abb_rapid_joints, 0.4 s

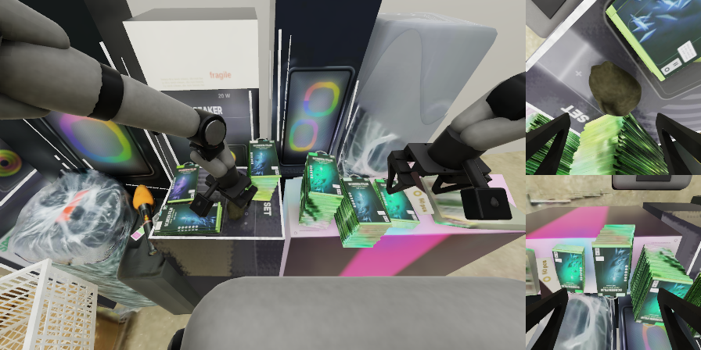R joints -39 114 -22 -147 -22 -55 -52, 320 -235 220, 10 0 -99, -1 100 0, 89. L joints -95 38 -109 -95 -76 -39 -6, 414 138 72, 13 -10 -99, 61 79 0, 85. Torso joints 529. Base. Camera 65 60 520, 70 0 -72, 0 -100 0
T_ROB_R: MoveAbsJ [-39.1,114.1,-22.2,-147.2,-22.3,-55.2,-51.7], vmax, fine, tool0;
T_ROB_R: g_MoveTo 88.9;
T_ROB_L: MoveAbsJ [-94.9,37.8,-109.3,-95.4,-76.2,-39.4,-5.8], vmax, fine, tool0;
T_ROB_L: g_MoveTo 85.3;
Set_torso [529.1];
Set_base [0.0,0.0,0.0];

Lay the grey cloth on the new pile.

T_ROB_L: MoveAbsJ [-92.3,36.4,-109.2,-93.1,-77.5,-38.2,-5.7], vmax, fine, tool0;
T_ROB_L: g_MoveTo 84.6;
